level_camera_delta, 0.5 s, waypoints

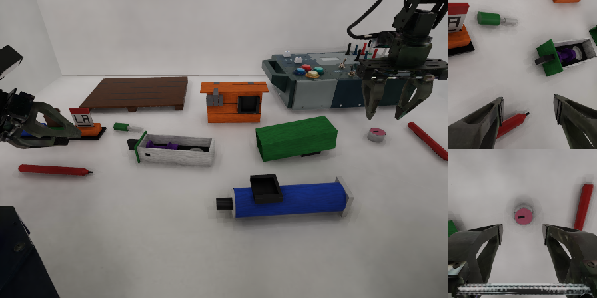R 322 261 469, 0 100 0, 100 0 -2, 52. L -278 255 383, 66 64 39, 75 -54 -39, 49. Camera 324, -1 60 80, 100 1 0

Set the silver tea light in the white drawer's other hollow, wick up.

R499540499500500500501 L500500500500500500501
